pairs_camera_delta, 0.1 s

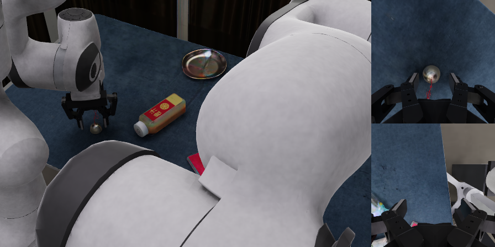R 285 43 794, 0 70 71, -58 58 -57, 85. L -238 -3 1236, -3 69 73, -99 9 -12, 49. Camera 924, 0 -68 -73

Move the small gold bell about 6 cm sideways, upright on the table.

L: position x=+4 y=-35 z=-42 rotation rx=+0.2 ry=+0.7 rz=-1.4 grip=-1
